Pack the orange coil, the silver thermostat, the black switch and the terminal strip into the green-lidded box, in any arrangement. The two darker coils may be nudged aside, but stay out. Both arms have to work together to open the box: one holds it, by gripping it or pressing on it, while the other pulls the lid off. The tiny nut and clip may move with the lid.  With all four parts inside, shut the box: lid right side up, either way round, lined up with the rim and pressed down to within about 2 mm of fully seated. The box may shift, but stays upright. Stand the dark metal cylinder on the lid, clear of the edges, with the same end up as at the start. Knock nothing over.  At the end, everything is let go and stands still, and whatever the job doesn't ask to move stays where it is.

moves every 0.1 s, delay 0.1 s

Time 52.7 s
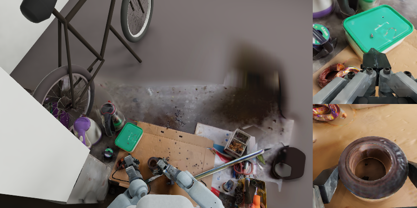C561 R486853332436562546559500581085e595783234 L449819340472558577590488542000e409781216

R499500500500499500460 L498496502
L499496502
L499496502
L499496502
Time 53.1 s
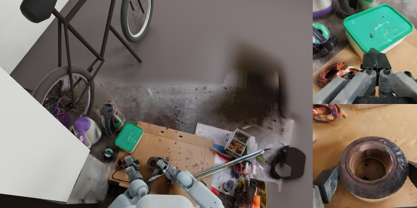C561 R486853332436562546559500581085e595783235 L449819340472558577590487543000e410781215

L499497501
hold
hold
hold
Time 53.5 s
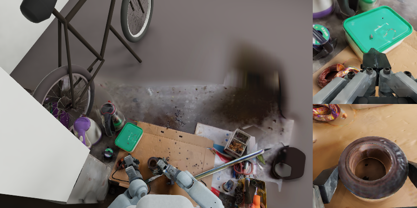C561 R486853332436562546558500581085e595783235 L449818340472557577589487543000e410781215

hold
R495485506
R490470513
R476460532502498502490
R465457546502497503490
R464460552502497502490
